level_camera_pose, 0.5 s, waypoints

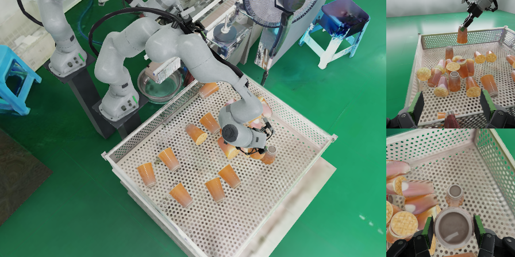R 330 1310 619, 55 79 26, 45 -1 -89, 63. L 31 1212 1167, 56 29 -78, -81 -2 -59, 88. Camera 1399, 0 88 47, 100 0 0
R583828405555579526545499411063 L508803542556529422419498441088

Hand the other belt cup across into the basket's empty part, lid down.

R589841391559579515526500403023 L505800541557523421419499441087
